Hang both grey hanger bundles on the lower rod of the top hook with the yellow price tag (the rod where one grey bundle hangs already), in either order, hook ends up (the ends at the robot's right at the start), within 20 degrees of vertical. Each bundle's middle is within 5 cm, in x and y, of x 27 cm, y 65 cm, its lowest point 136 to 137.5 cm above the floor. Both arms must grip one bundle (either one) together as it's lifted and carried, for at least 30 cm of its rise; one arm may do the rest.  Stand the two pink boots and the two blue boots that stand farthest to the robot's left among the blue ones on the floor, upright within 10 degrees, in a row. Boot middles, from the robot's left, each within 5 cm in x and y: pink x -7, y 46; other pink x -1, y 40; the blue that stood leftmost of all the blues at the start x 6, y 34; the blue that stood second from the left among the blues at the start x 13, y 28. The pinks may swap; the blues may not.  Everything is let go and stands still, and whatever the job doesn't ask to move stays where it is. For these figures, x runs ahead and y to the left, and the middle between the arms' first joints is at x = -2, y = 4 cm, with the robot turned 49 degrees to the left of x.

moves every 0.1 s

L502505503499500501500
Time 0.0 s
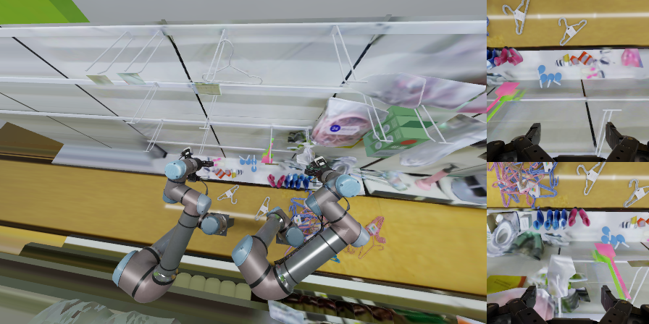C567 R593695315509587549401503513088 L427696333508587548401501514087

L507520513497498503500
L515544526494496506500
L526574540490494511500
L535606549487492516500
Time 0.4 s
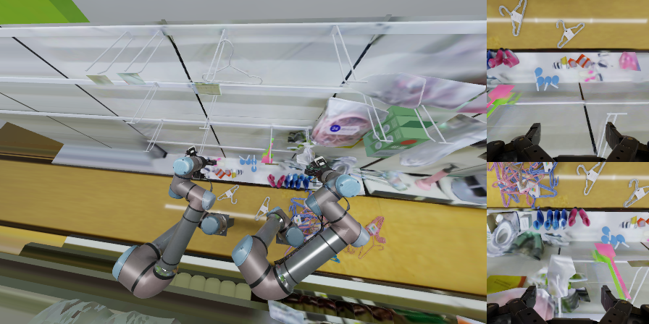C567 R593695315509587549401503513088 L430705339502590544401497511087

L530591540489493514500
L535613539489493518500
L537632534489492523500
L529610525492494520500
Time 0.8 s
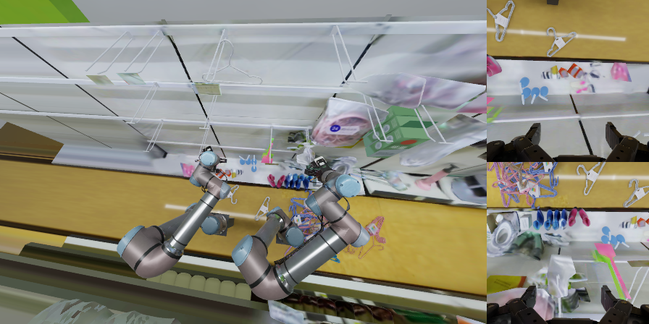C567 R593695315509587549401503513088 L439732349486593535402483506087

L530630518493494525500
L526643508495495530500
L519616503497497525500
L514628494499498530500
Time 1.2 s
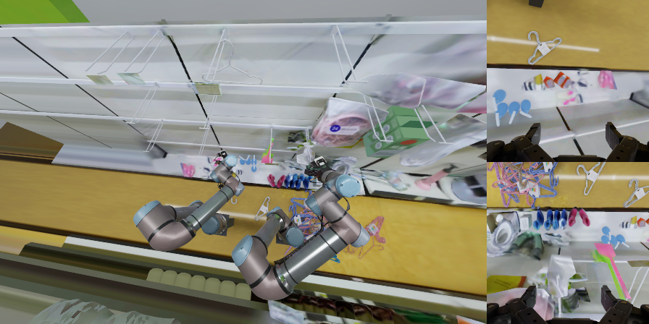C567 R593695315509587549401503513088 L445763353465589528407463503087

L505630484503501533500
L501603484503501527500
L493604477507504529500
L484597473510507530500
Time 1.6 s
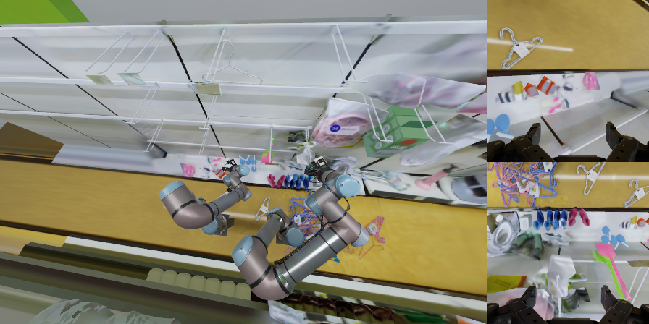C567 R593695315509587549401503513088 L446791349445577531419441502087

L476592470513511532500
L470581470515514532500
L467565473516516529500
L468548477515516525500
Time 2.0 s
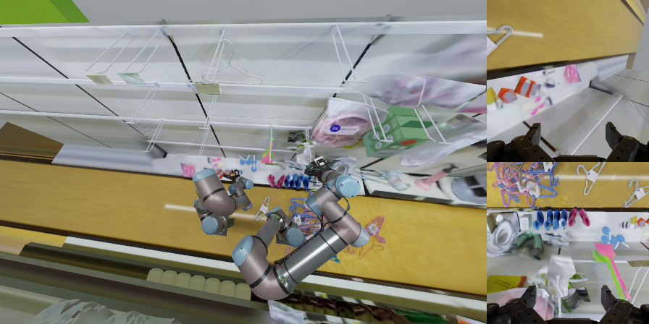C567 R593695315509587549401503513088 L440812342431557544437422502087

L472532483513515520500
L479519489510512514500
L487511493507508509500
L493505497504505505500
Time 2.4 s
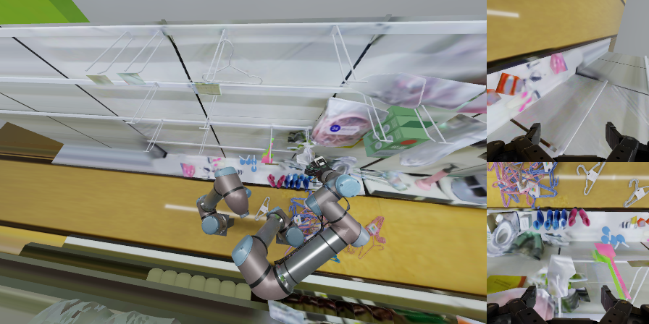C567 R593695315509587549401503513088 L434818338429543556449414500087

L496503498502502502500
L498501499
hold
hold
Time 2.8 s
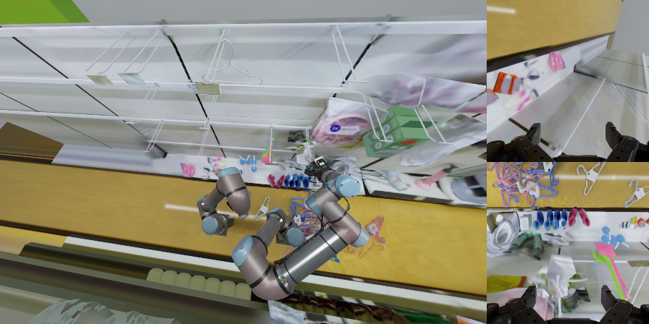C567 R593695315509587549401503513088 L434818338429541557450414500087

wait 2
L500503500500498499500
L498514500501493495500
L495531500502485490500
L490552499504476483500
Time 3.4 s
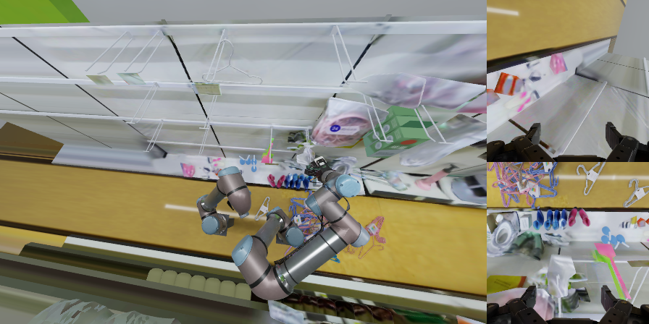C567 R593695315509587549401503513088 L433821338428543554447415497087

L487576499506465476500
L483599499509455470500
L481622499511446465500
L478642500514439461500
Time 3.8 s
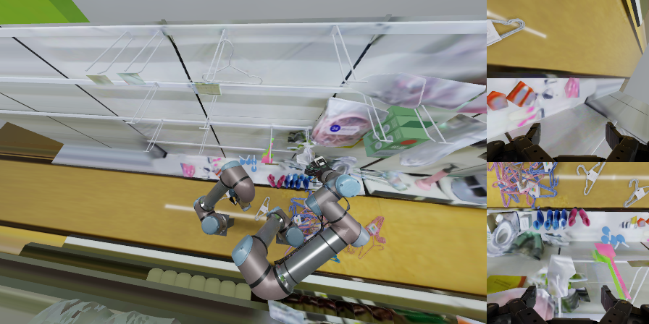C567 R593695315509587549401503513088 L430839338425555536436427476087

L483615500512451469500
L481627500514446468500
L479637500515442466500
L483611500512453473500
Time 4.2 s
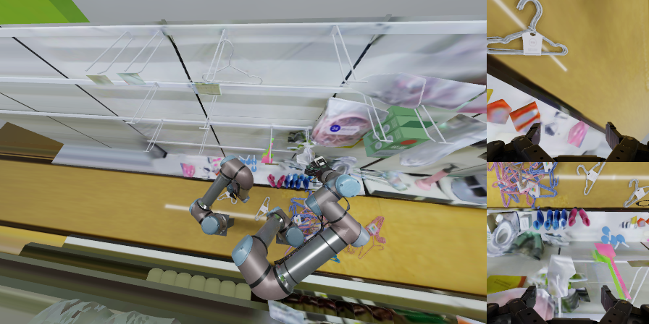C567 R593695315509587549401503513088 L425874337435575507440454434087

L479625500514447470500
L475634498516442468500
L480607498513453474500
L475617495515447471500
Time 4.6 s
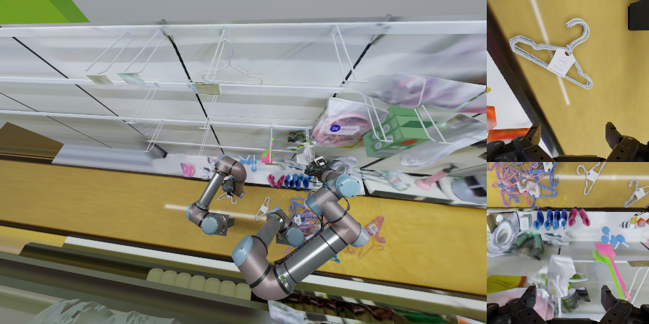C567 R593695315509587549401503513088 L420903337455589492467475409087

L472619491517445470500
L469624486518440468500
L475596488515453475500
L474590483515453475500
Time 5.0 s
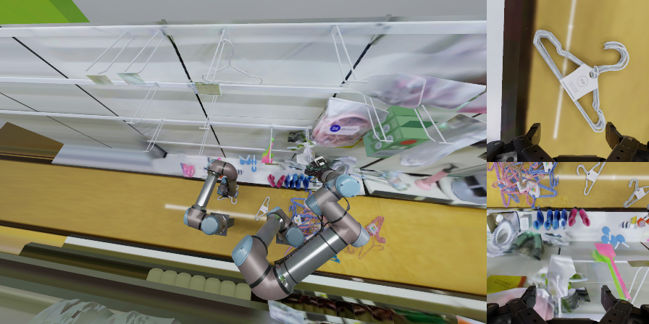C567 R593695315509587549401503513088 L413931334482598491506492401087

L475581479515456476500
L476576475515457476500
L478567473514460477500
L482553475512466480500
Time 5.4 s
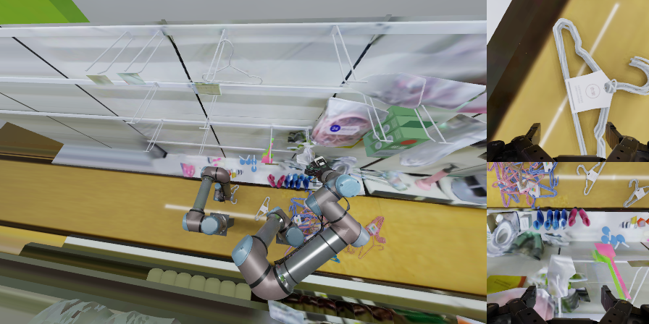C567 R593695315509587549401503513088 L407949329503600501540499408087

L487538480509475485500
L492523486506484490500
L496513492503491495500
L498506496502495497500
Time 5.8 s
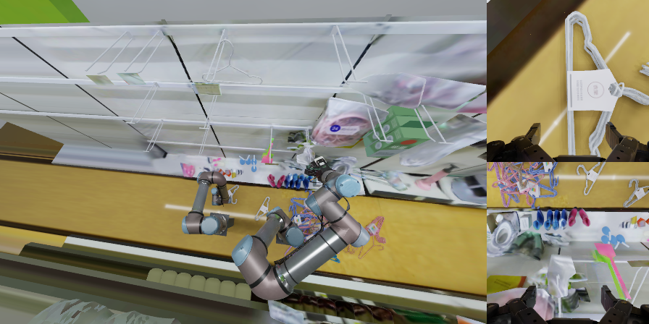C567 R593695315509587549401503513088 L405956325512599508554500416087

L499503499
hold
hold
hold
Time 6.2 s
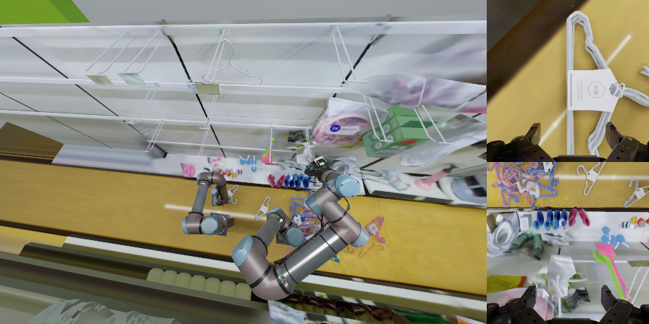C567 R593695315509587549401503513088 L405957325513599509556500417087

hold
hold
hold
L500506500500501500460
L500512501500501500460
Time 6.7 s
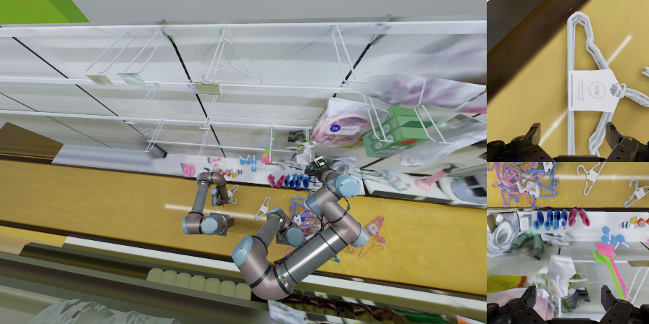C567 R593695315509587549401503513088 L405957325513599509556500417087

L500518501500500500460
L500521501
L500523501500500500460
L500518500500500500472
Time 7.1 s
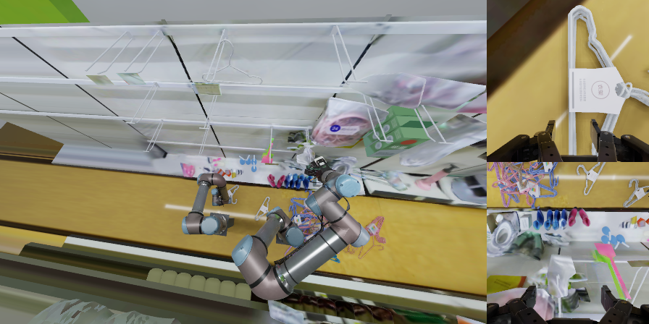C567 R593695315509587549401503513088 L405961325513599509556500417051

L500519500499500500486
L500520500499500500489
L500522501499500500492
L500523501
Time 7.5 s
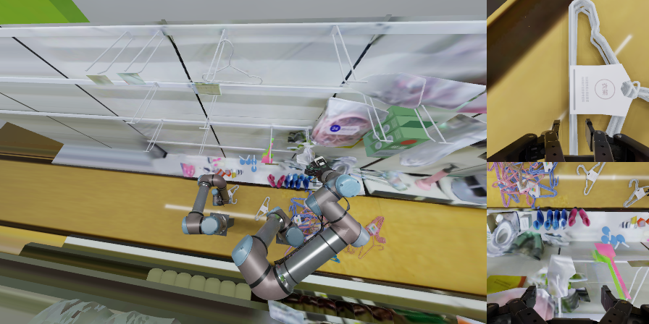C567 R593695315509587549401503513088 L405966326513599509556500417037

L500524501
L500519500
L500513500
L500508500
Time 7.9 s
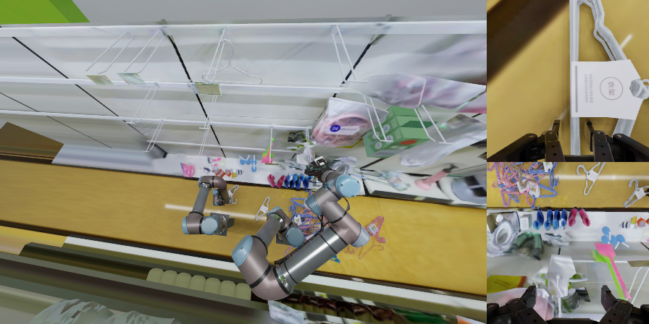C567 R593695315509587549401503513088 L405971326513599509556500417036

L500504499500500500463
L500502499500500500463
L500501499500500500463
hold
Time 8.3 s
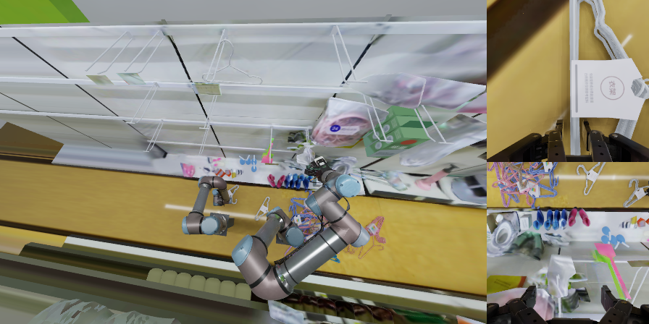C567 R593695315509587549401503513088 L405972326513599509556500417021

L500500500500500501471
L500500500500500501486
L500499500500500501494
L500499500500500500494
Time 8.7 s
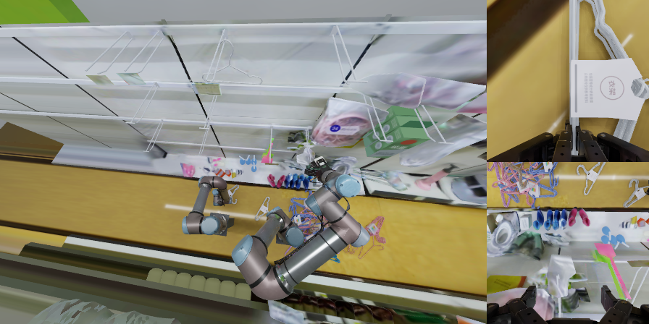C567 R593695315509587549401503513088 L405972326513599509556500417006

L500499500500500500494
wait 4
L500487502
L500475502
L507455491499502501494
L514439481497505502494
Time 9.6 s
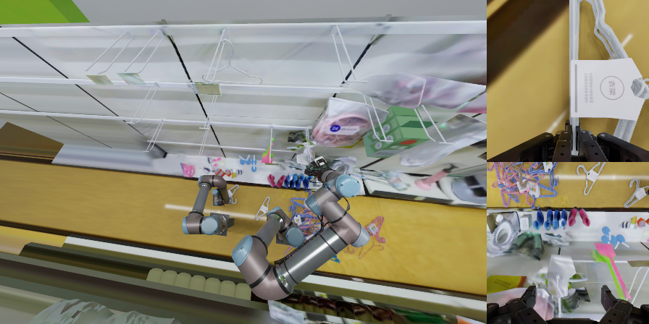C567 R593695315509587549401503513088 L405967325513599508556500417006

L521426474496506503494
L525417471495507503494
L520434477496505503494
L522431480496504503494
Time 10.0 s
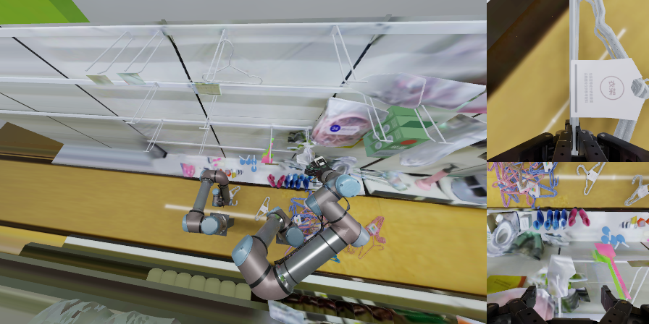C567 R593695315509587549401503513088 L410949319511599504552498414006

L523429482495503504494
L526421484495502504494
L529414485494501504494
L522432489496500504494
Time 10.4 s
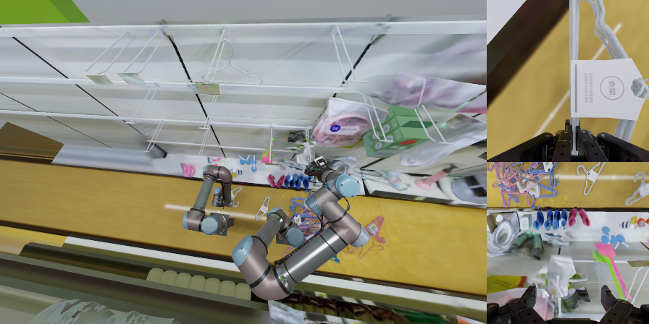C567 R593695315509587549401503513088 L417931315508600500550496414006

L523430492495499504494
L524427493495498504494
L526419495495497504494
L528413496494497505494
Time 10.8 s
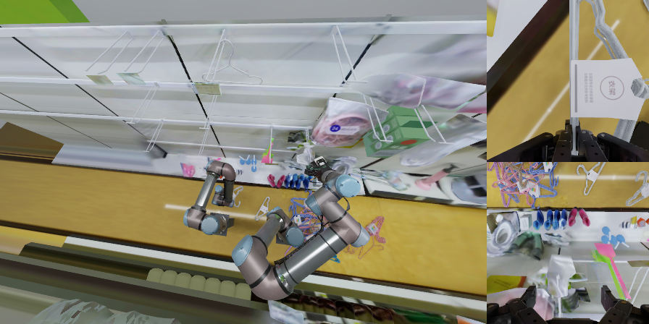C567 R593695315509587549401503513088 L422913314505600496551494414006

L522431497496497504494
L522430498496497504494
L523427498495496504494
L525419499495495504494
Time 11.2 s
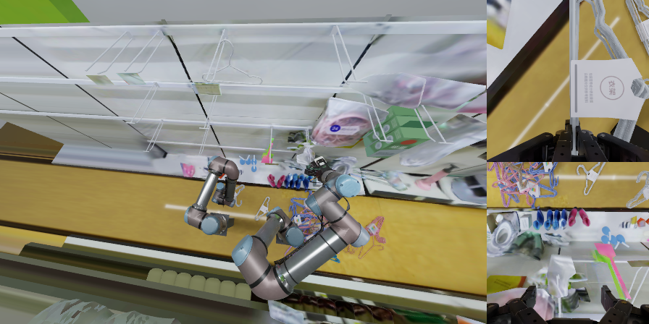C567 R593695315509587549401503513088 L428895314502600492554492416006

L527412500495494504494
L521431499496495503494
L521429499496495503494
L521427499496494503494
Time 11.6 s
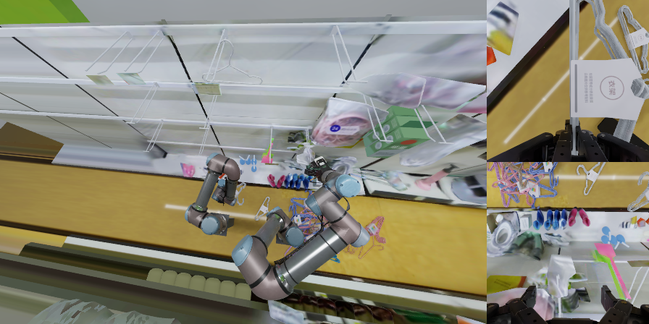C567 R593695315509587549401503513088 L434877314500599488558491419006

L523419498496494503494
L525412498496493503494
L519431497497495503494
L519429496497495502494
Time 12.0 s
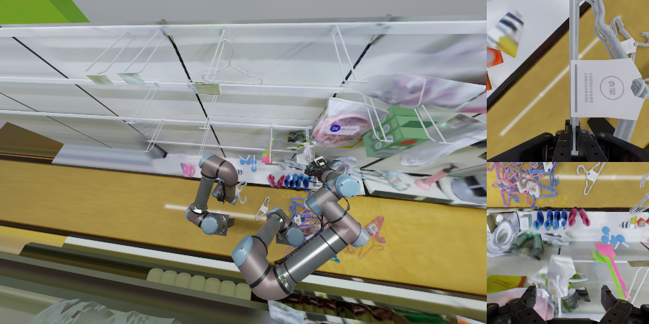C567 R593695315509587549401503513088 L440858314498599485562490422006

L519426495497495502494
L521418494498494501494
L522411493498494500494
L517430494499495500494
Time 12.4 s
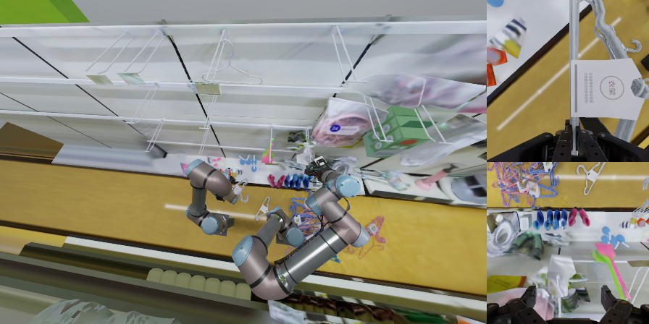C567 R593695315509587549401503513088 L445839313498599483566489426006

L517429492500495499494
L517426490500495499494
L519418488501495498494
L520411486502495497494
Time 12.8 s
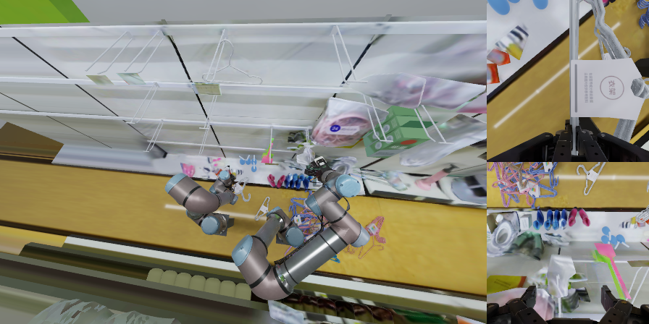C567 R593695315509587549401503513088 L449821311500599483569488428006

L515431488502497497494
L515429487504497496494
L515426486505497495494
L517419483507497494494
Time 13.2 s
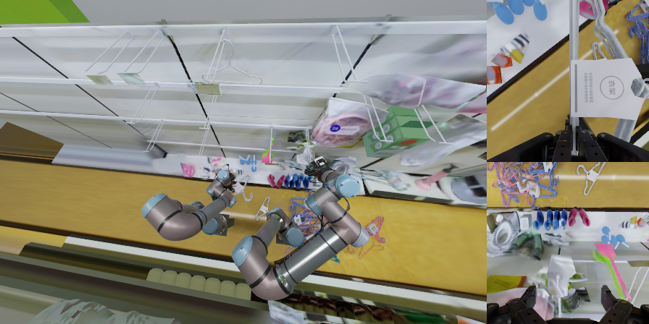C567 R593695315509587549401503513088 L453803308504599486570488430006

L518412481508497492494
L514431484507497494494
L514429483509497492494
L514426481511498491494
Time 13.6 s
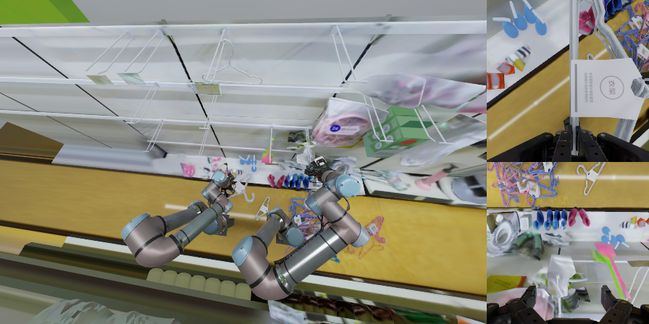C567 R593695315509587549401503513088 L457784304510599493571488431006

L511442485509498492494
L507458489507499494494
L504475494504499496494
L502487497
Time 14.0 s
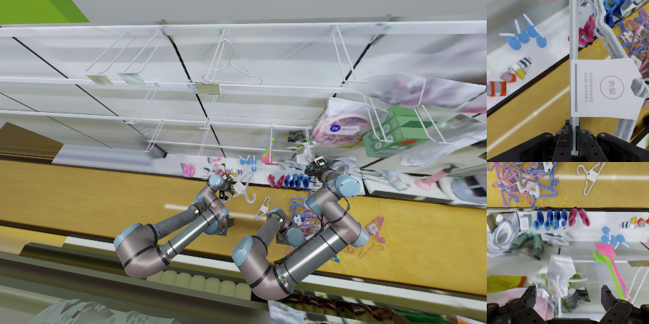C567 R593695315509587549401503513088 L459773301515599500572489431006

L501494499
L501497500
hold
hold
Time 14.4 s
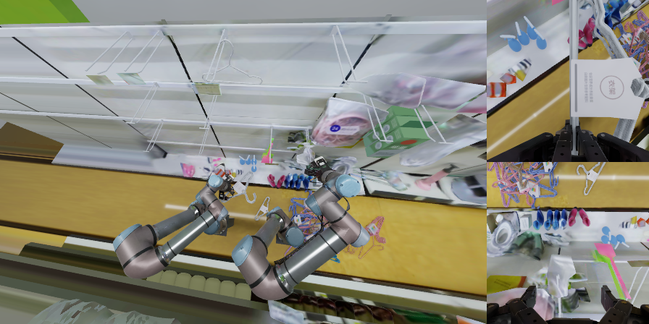C567 R593695315509587549401503513088 L459771301516599500572489431006

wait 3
R497502501499498500500
R488508504498492499500
R475516508495482497500
R458527511492471495500
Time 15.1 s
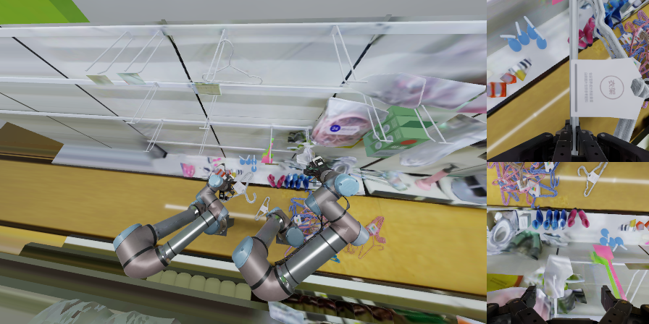C567 R590697315507587548400504507088 L459772301516599500572489431006

R439539513489459493500
R421549512487447491500
R405558507486436489500
R391565500485427488500
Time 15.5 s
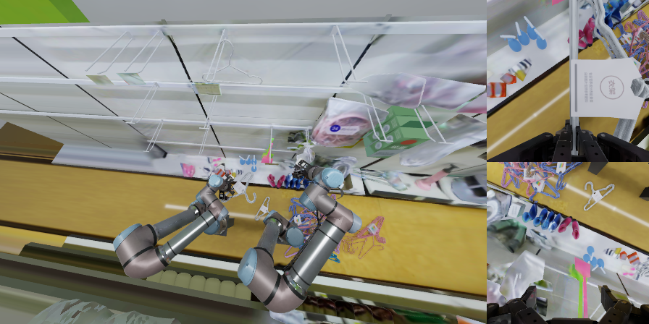C567 R573707318495592540406510466088 L459771301516599500572489431006

R413551497489441490500
R406555487488436490500
R401558477489431489500
R391564464488422488500
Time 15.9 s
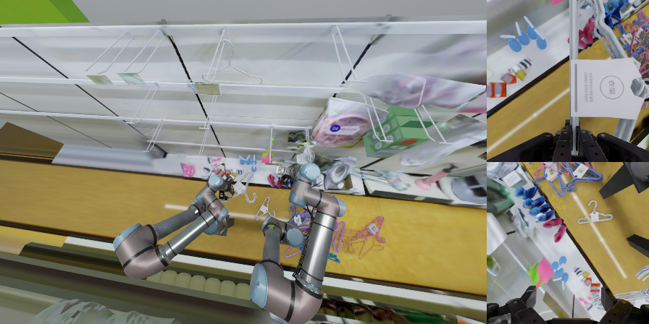C567 R550721316486596524439511421088 L459771301516599500572489431006

R413552468490437490500
R412553457490434490500
R415554448490432490500
R414556438490427490500
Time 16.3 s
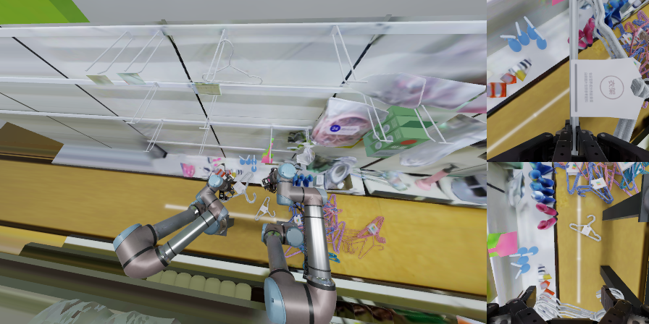C567 R527734306485599507493506400088 L459771301516599500572489431006

R418556430490425491500
R428552428490429492500
R441546432491436493500
R455537441492447494500
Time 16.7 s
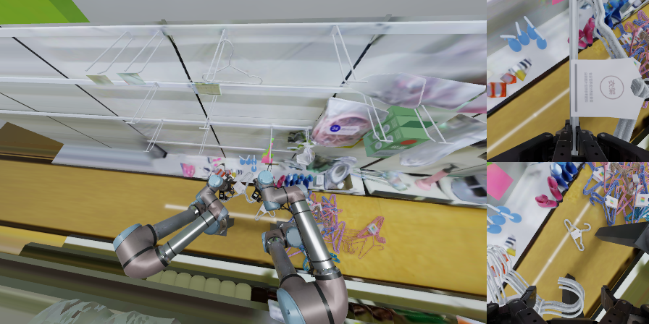C567 R509747290493599492550497413088 L459772301516599500572489431006

R469528455494461495500
R481518471496475497500
R490511483498486498500
R495506491499493499500
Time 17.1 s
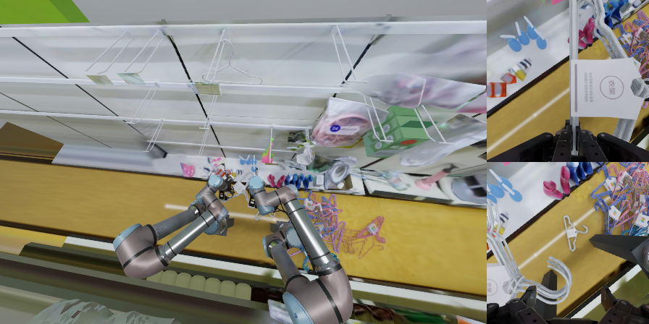C567 R504752281499599487570492429088 L459772301516599500572489431006

R498503495500497500500
R499502498
hold
hold
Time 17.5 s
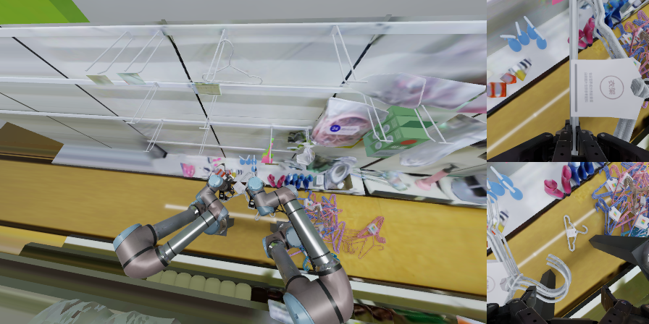C567 R503752281499599487571492430088 L459772301516599500572489431006

hold
hold
hold
R500505499500500500460
R500511499500500499460
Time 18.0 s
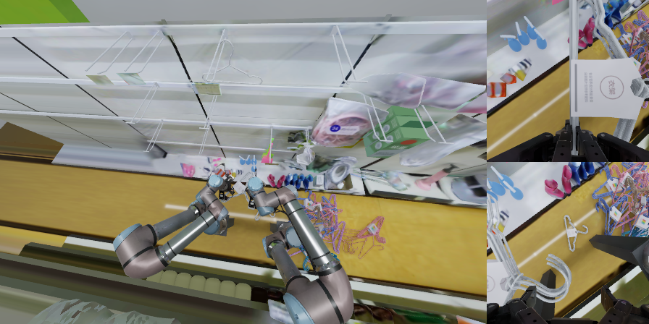C567 R503753280499599487571492431088 L459772301516599500572489431006

R500517498500500499460
R500521497
R500522497499500500460
R500523497499500500472
